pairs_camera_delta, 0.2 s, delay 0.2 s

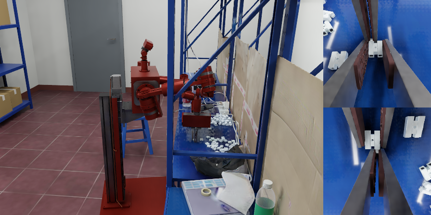R 205 198 1756, -1 94 35, 100 4 -8, 2. L 202 187 1785, -7 85 -53, -100 -3 8, 16. Base. Camera 804, 0 -94 -34

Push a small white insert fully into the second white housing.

R: position x=-1 y=-1 z=+1 grip=+15 | L: position x=+1 y=+0 z=+1 rotation rx=+0.1 ry=-0.3 rz=+0.0 grip=-8 | base forward=+0 left=+0 turn_left=+0.0
